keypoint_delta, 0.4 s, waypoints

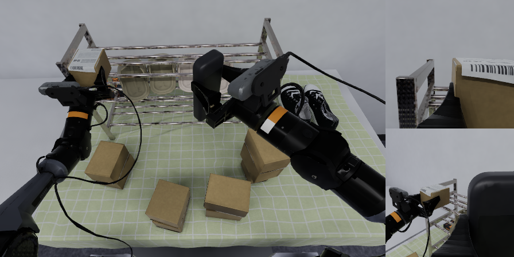R 24 262 301, -69 -2 73, 73 1 69, 62. L -304 371 464, 0 -26 97, 100 0 0, 66. Camera 749, -3 82 58, 100 3 0

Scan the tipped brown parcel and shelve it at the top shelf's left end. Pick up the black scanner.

R502503501531501529472500472 L498511544479501500518502499
